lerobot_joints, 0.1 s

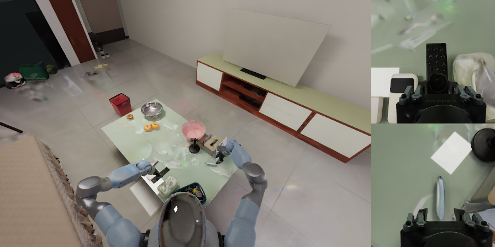R joints 24 58 -86 42 37 -2 -56, 660 -277 99, 14 25 -96, 99 -7 12, 53. L joints -23 -36 81 -92 -80 41 4, 519 208 90, 25 -26 -93, -70 -72 2, 43. Camera -74 -6 1340, 69 1 -72, 2 -100 1
{"right_j1.pos": 24.5, "right_j2.pos": 58.3, "right_j3.pos": -86.3, "right_j4.pos": 41.8, "right_j5.pos": 37.3, "right_j6.pos": -2.2, "right_j7.pos": -56.1, "right_grip.pos": 51, "left_j1.pos": -23.0, "left_j2.pos": -36.0, "left_j3.pos": 81.1, "left_j4.pos": -91.7, "left_j5.pos": -79.9, "left_j6.pos": 41.0, "left_j7.pos": 3.9, "left_grip.pos": 42}

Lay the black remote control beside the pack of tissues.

{"right_j1.pos": 24.5, "right_j2.pos": 58.5, "right_j3.pos": -86.4, "right_j4.pos": 41.4, "right_j5.pos": 37.3, "right_j6.pos": -2.4, "right_j7.pos": -56.3, "right_grip.pos": 51, "left_j1.pos": -17.9, "left_j2.pos": -39.6, "left_j3.pos": 82.7, "left_j4.pos": -86.6, "left_j5.pos": -78.6, "left_j6.pos": 36.3, "left_j7.pos": 2.7, "left_grip.pos": 0}
